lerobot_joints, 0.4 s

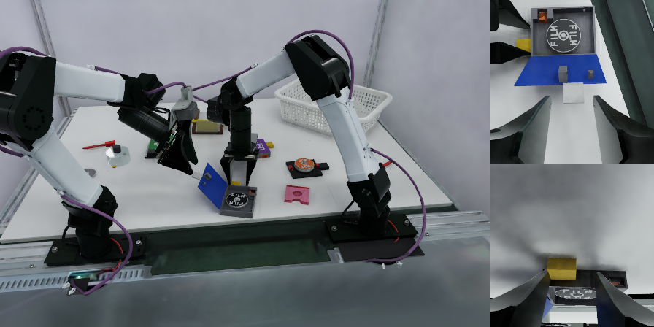R joints 46 122 88 -63 -9 60, 203 -20 16, -21 1 -98, -25 -97 4, 45. L joints -27 69 43 -44 56 67, 147 97 123, -22 -83 -52, -97 25 1, 45. Camera -575 52 607, 82 -9 -56, -11 -99 0
{"right_j1.pos": 45.9, "right_j2.pos": 122.3, "right_j3.pos": 87.9, "right_j4.pos": -62.9, "right_j5.pos": -8.6, "right_j6.pos": 59.8, "right_grip.pos": 49, "left_j1.pos": -27.2, "left_j2.pos": 68.9, "left_j3.pos": 43.4, "left_j4.pos": -44.2, "left_j5.pos": 55.9, "left_j6.pos": 67.0, "left_grip.pos": 49}

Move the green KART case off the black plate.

{"right_j1.pos": 45.9, "right_j2.pos": 120.3, "right_j3.pos": 91.3, "right_j4.pos": -65.0, "right_j5.pos": -8.5, "right_j6.pos": 59.8, "right_grip.pos": 51, "left_j1.pos": -20.8, "left_j2.pos": 76.7, "left_j3.pos": 60.7, "left_j4.pos": -65.2, "left_j5.pos": 55.0, "left_j6.pos": 79.3, "left_grip.pos": 50}
